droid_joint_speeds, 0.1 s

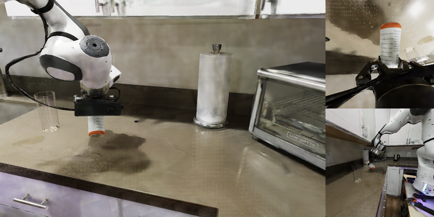R joints 10 8 -16 -131 72 144 -102, 599 8 106, 43 47 -77, -65 75 9, 58. Camera -1 -548 426, 84 39 -37, 42 -91 0

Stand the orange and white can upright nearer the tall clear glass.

[-0.20, 0.16, -0.01, 0.05, 0.75, -0.62, -0.88, 0.80]
